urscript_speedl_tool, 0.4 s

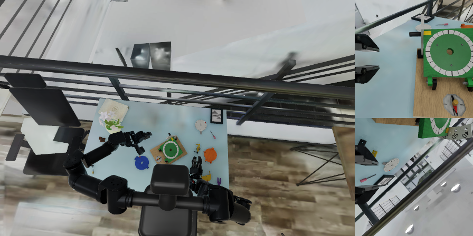R 175 1302 188, 14 6 99, 67 -74 -6, 37. L -197 1264 358, 60 72 36, -61 70 -37, 26. Camera 1427, 2 93 37, 100 -2 0

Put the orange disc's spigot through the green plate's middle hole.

speedl(in_tool([-0.138, 0.065, 0.115, -0.02, -0.79, 1.31]), a=5) # right
rq_move(154) # right
speedl(in_tool([0.001, -0.001, 0.000, 0.00, 0.00, 0.00]), a=5) # left
rq_move(189) # left
